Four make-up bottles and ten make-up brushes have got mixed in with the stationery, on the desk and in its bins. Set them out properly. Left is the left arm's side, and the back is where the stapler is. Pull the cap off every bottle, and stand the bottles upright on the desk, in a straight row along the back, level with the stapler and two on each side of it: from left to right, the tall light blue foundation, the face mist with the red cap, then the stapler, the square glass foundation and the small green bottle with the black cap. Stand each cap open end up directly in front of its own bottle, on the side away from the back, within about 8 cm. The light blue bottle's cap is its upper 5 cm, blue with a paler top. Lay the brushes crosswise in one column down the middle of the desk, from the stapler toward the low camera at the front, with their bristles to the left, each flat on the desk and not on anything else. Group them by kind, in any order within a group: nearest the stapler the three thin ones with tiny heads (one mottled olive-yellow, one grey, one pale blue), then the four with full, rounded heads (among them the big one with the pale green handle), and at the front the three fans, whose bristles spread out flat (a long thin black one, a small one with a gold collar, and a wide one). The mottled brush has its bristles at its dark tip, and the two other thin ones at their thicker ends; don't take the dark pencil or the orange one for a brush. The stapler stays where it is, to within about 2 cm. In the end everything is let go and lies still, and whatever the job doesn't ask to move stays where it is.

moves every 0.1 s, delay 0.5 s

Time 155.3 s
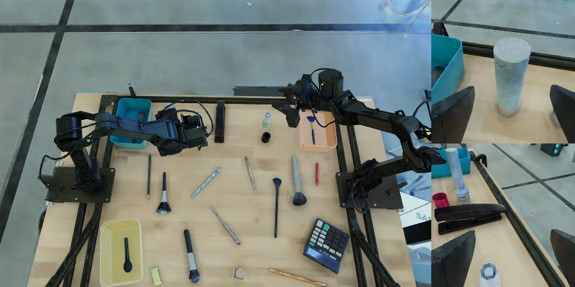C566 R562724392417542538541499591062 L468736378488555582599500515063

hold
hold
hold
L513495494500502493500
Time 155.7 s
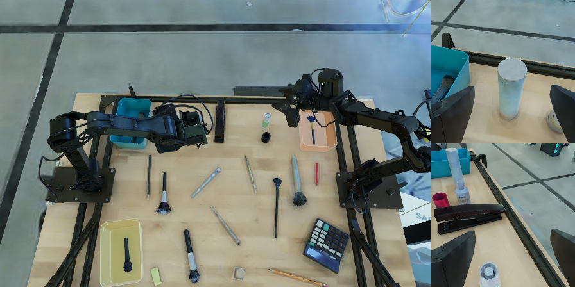C566 R562724392417542538541499591062 L468730377487555583599500515063

L545479477499506474500
L579455453495511454500
L591437433490514445500
L578432428486514449500
L547448446488511465500
L518477476494505485500
L503495496
hold
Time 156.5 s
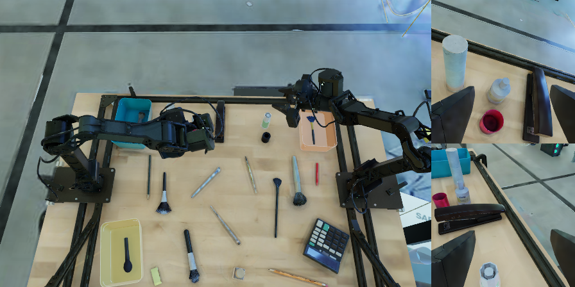C566 R562724392417542538541499591062 L489719364520558579592460506063

hold
hold
R497500502
R487497506
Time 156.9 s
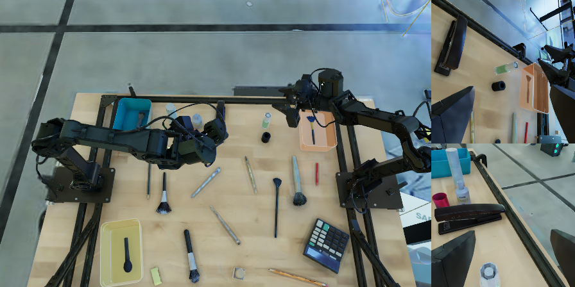C566 R562724392417542538541499591062 L506702346551554567569428505063

R473493512501500501500
R457491515502499502500
R444491517502499502500
R432493513502499503500
R423496508502500504500
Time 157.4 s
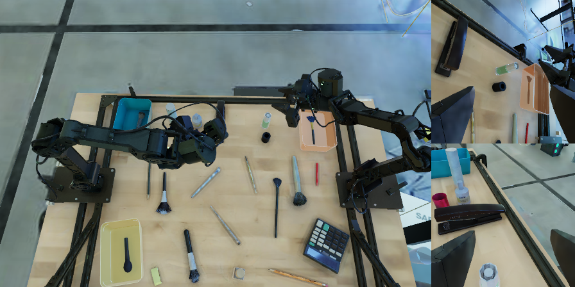C566 R561724393417542538541499591062 L506702347551554567569428505063

R416501500502499505500
R414504493501499506500
R416509484500499506500
R423513476500500506500
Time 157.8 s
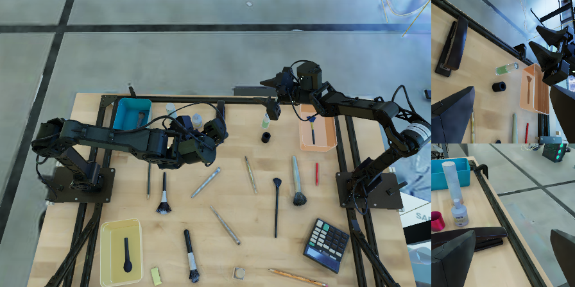C566 R542721399416539537540498592062 L506702347551554567569428505063

R432514471500500506500
R445513472499499506500
R460510477499499504500
R477507485
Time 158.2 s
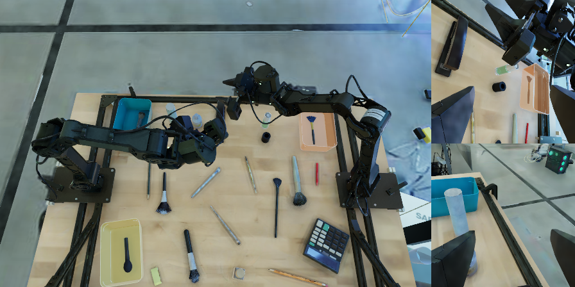C566 R509723399413533537538498592062 L506702347551554567569428505063

R491503495
hold
hold
hold
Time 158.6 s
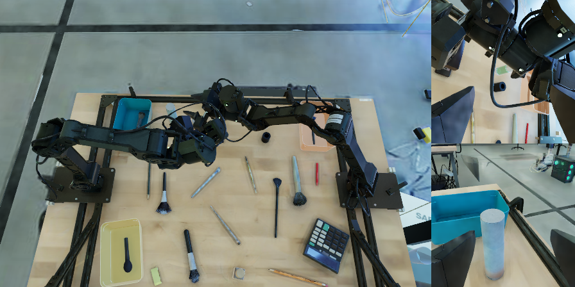C566 R483729388410526536537501593062 L506702347551554567569428505063

hold
hold
hold
hold
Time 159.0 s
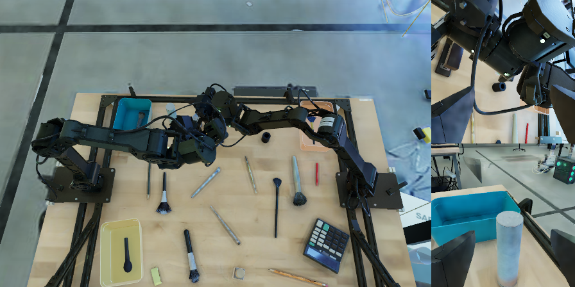C566 R479730386410526536537501593062 L506702347551554567569428505063

hold
R495502501500500501494
R491506503500500501494
R488508503
R488508503
R492505502
R491503503
R489503505
R486503506
R486503505
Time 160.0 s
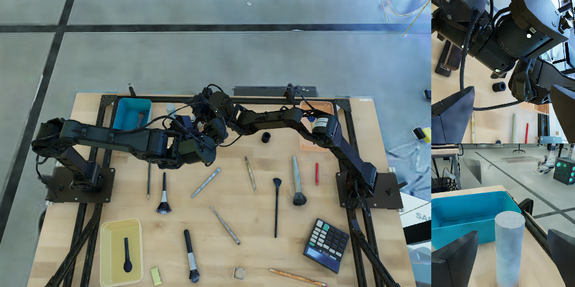C566 R475733388410525536537501593057 L506702347551554567569428505063

R489503504
R492501503
R494502502
R496500501500500500460
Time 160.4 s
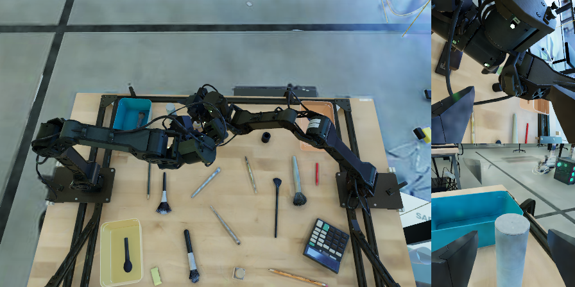C566 R471735389410525536537501593057 L506702347551554567569428505063

R499500501500500500460
R500500499500500500460
R501500501500500500468
R500501500500500500468
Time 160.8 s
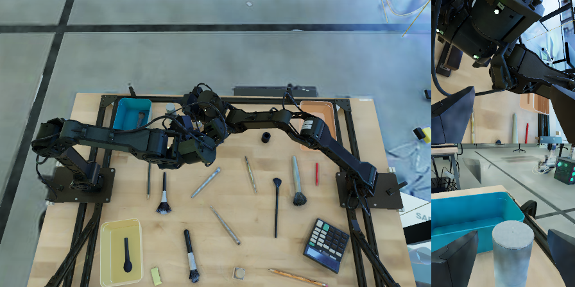C566 R467736391410525536537501593057 L506702347551554567569428505063

R500501500500500500468
R500495500
R501488500
R500485499
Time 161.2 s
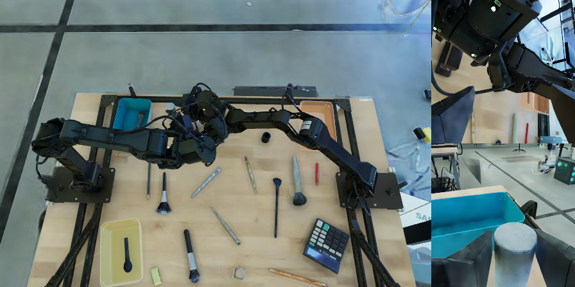C566 R467736391410525536537501593033 L506702347551554567569428505063

R500483499
R500485500
R501486500
R501484500
R501485500
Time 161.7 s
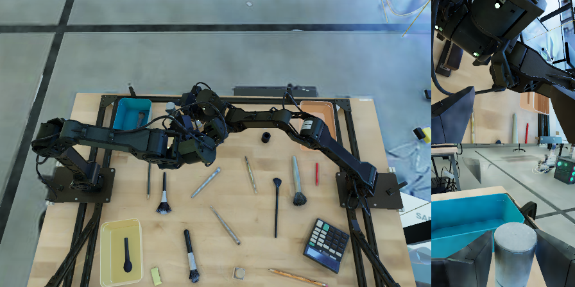C566 R467734391410525536537501593033 L506702347551554567569428505063

R500484500
R500486500
R500492500
R500498500
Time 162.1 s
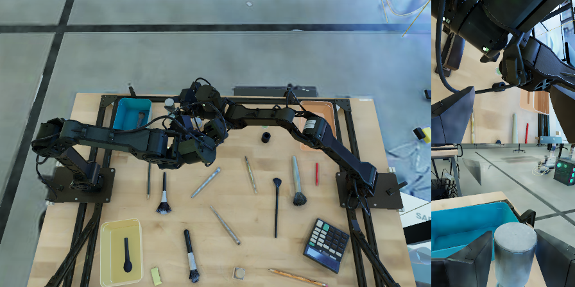C566 R467728391410525536537501593033 L506702347551554567569428505063

hold
hold
hold
R501500500482504506490
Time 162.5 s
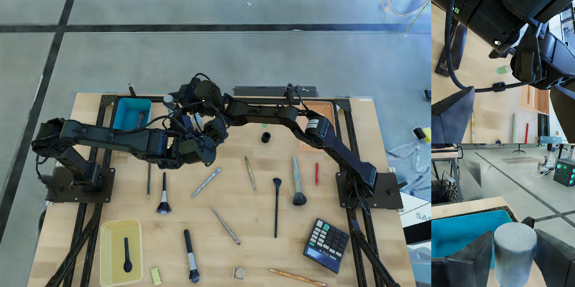C566 R467723391410525536537501593033 L506702347551554567569428505063

R501500500464508513490
R500500500455510517490
R500499500456511517490
R500499500457510516490
R500500500457510516490
R500500500456510517490
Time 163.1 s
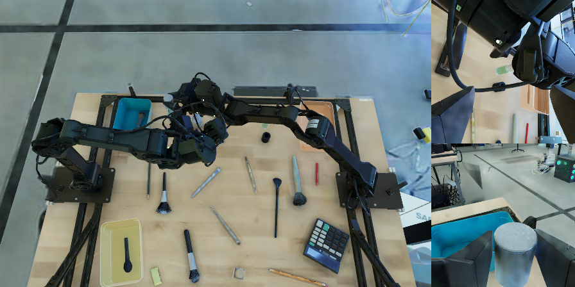C566 R467723391410525536541517590033 L506702347551554567569428505063

R500500501456511517490
R500499500456510517490
R500499500456510517490
R500500500473506510490
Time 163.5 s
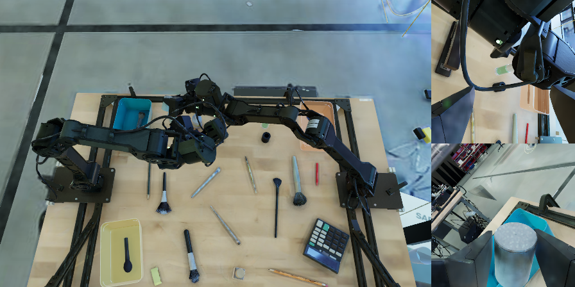C566 R466724389410525536542573554033 L506702347551554567569428505063

R500499500491502503490
hold
hold
hold
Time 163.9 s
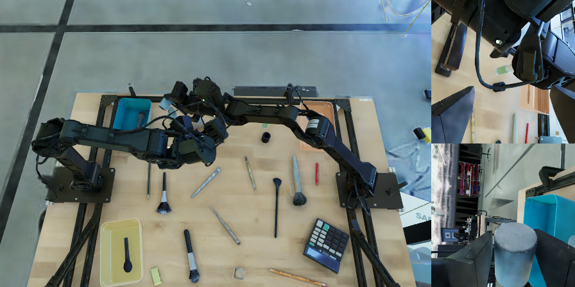C566 R466723388410525537524597494033 L506702347551554567569428505063

hold
R503500499498499500490
R511496494492498500490
R522493490483496498490
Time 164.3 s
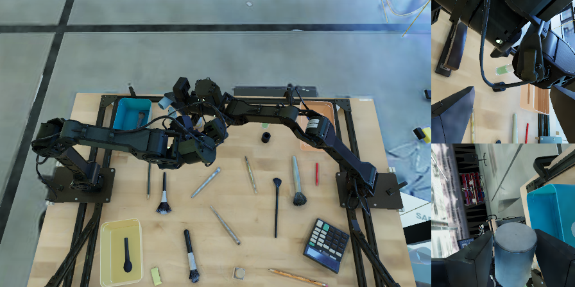C566 R466723388411525537518596479033 L506702347551554567569428505063

R534490483475495497490
R545490476469494496490
R555493469464495494490
R561494464462496493490
R564495461462497492490
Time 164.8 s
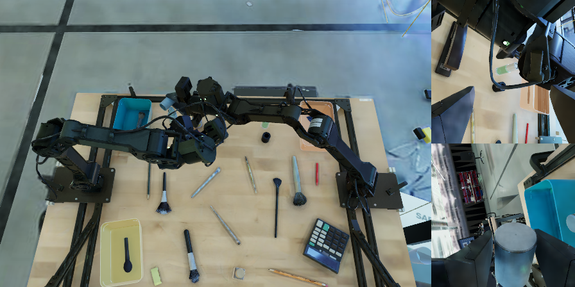C566 R468722386410528533519594472033 L506702347551554567569428505063

R562497461464499492490
R555498464468500493490
R543500471475500494490
R527500482484500496490
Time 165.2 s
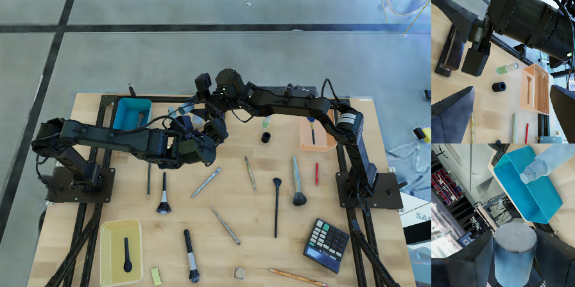C566 R487717375410543512526572435033 L506702347551554567569428505063

R511500493494500498490
R502500499
hold
hold
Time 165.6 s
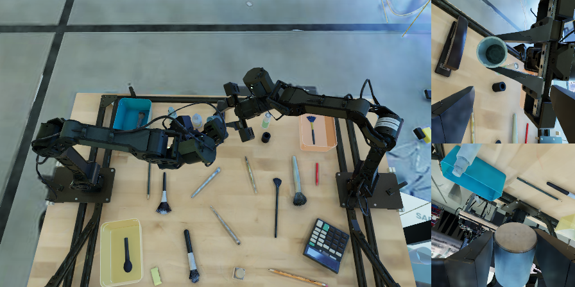C566 R510713360415551489530532410033 L506702347551554567569428505063

hold
hold
hold
hold
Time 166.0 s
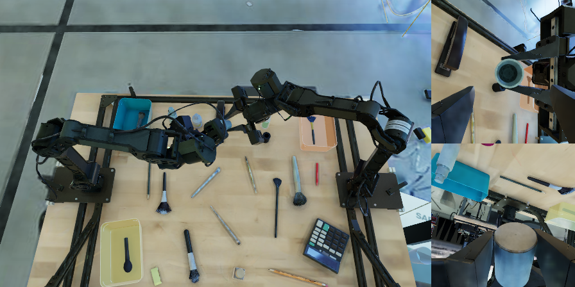C566 R515713357416552485530522407033 L506702347551554567569428505063

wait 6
L503505507500500500494
L505508514499500500494
L504507511
L505506508
L506506508
L507508509
L506507507
L505504506
L503504505
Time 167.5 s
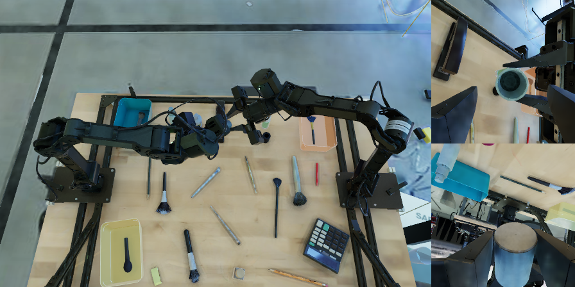C566 R515713357416552485530522407033 L507705351551554567569428505058

L503503504
L503503502
L502502502
L502502503
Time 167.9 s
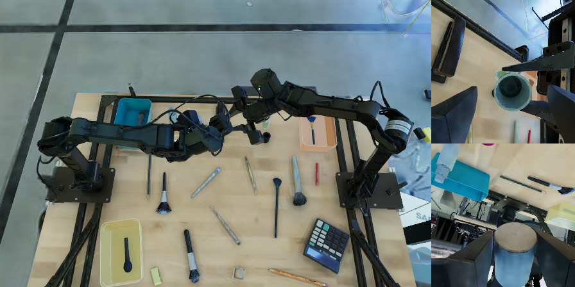C566 R515713357416552485530522407033 L510707354551554567569428505058

L502503504
L502503501500501500460
L501501500500501500460
L501500500500500500460
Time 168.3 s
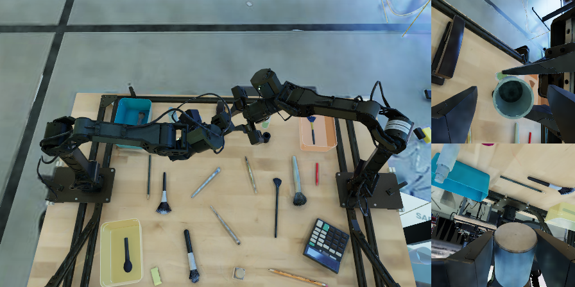C566 R515713357416552485530522407033 L511708355551554567569428505058

L500499500500500500469
L500499500500500500469
L500500500500500499469
hold
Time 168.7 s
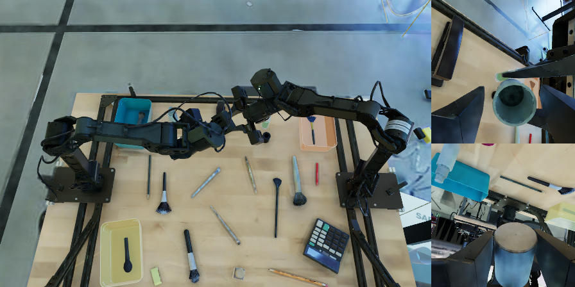C566 R515713357416552485530522407033 L511709356551554566569428505039

hold
hold
hold
hold
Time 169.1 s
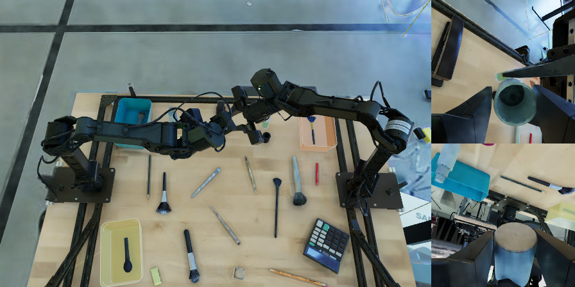C566 R515713357416552485530522407033 L511709356551554566570428505033

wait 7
R500499500500500500523
R500500500500500500523
R500500500500500500520
hold
hold
hold
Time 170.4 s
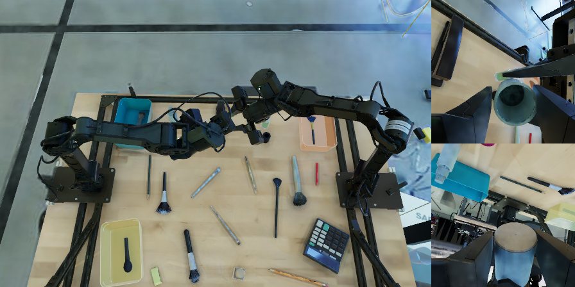C566 R515713357416552485530522407033 L511709356552554566569428505033

hold
hold
hold
hold
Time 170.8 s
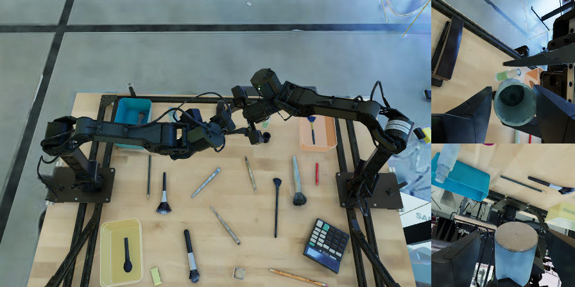C566 R515713357416552485530522407054 L511709356552554566569428505033

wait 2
L491506497
L482512495
L477515494
L477515495
L480520505499500507490
L483525515498500513490
L483526519497500516490
L482526518496501516490
L480526516495501515490
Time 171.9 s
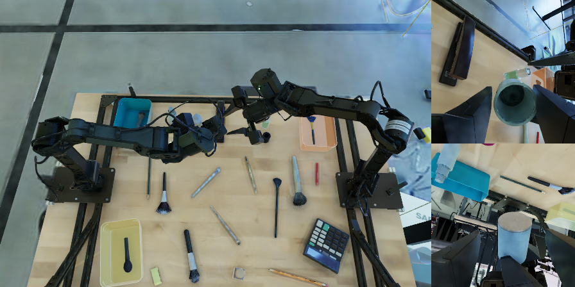C566 R515713357416552485530522407054 L504714355552554566569428505033

L479526516495501515490
L478526513494501515490
L477526512494501515490
L475524511493501514490
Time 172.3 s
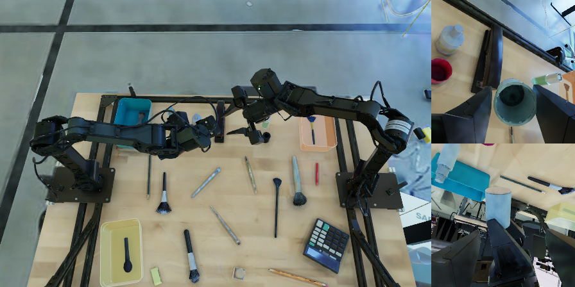C566 R515713357416552485530522407054 L497723360542564565580441507033

L474524511492501514490
L472523509490500514490
L472523507490500514490
L471522505489500513490
